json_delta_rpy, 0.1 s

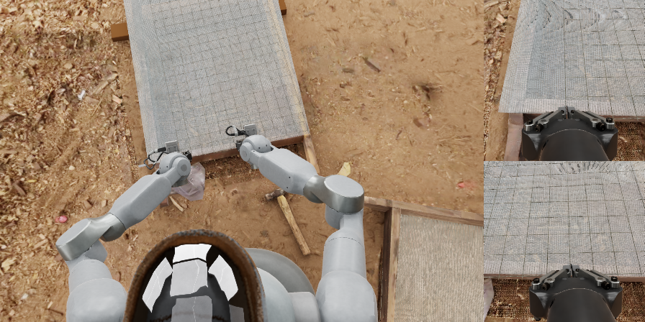R 639 -38 99, 48 13 -87, 23 -97 -1, 2. L 583 214 100, 49 12 -87, 24 -97 0, 2. Camera 51 -44 1461, 35 1 -94, 0 -100 -1

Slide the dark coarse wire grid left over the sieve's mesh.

{"right": {"position": {"x": 0.2, "y": 4.3, "z": -0.9}, "grip": 0.00}, "left": {"position": {"x": 0.4, "y": 4.5, "z": -0.4}, "grip": 0.00}}
